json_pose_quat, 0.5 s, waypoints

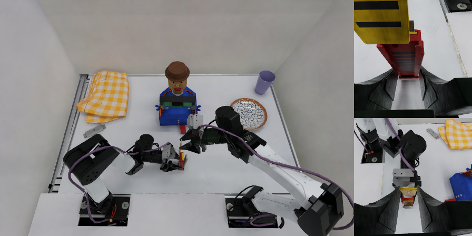R 181 -19 244, 3 96 -28, 100 -3 2, 30. L 176 -11 47, -4 -97 -26, -100 5 -1, 40. Camera -139 -17 935, 53 2 -85, 1 -100 -2
{"right": {"position": [0.181, -0.019, 0.244], "rotation": [0.413, -0.568, -0.562, -0.437], "gripper": 0.030}, "left": {"position": [0.176, -0.011, 0.047], "rotation": [0.438, 0.544, -0.576, 0.425], "gripper": 0.040}}

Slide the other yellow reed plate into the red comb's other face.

{"right": {"position": [0.179, -0.021, 0.232], "rotation": [0.415, -0.578, -0.560, -0.424], "gripper": 0.000}, "left": {"position": [0.177, -0.011, 0.047], "gripper": 0.030}}
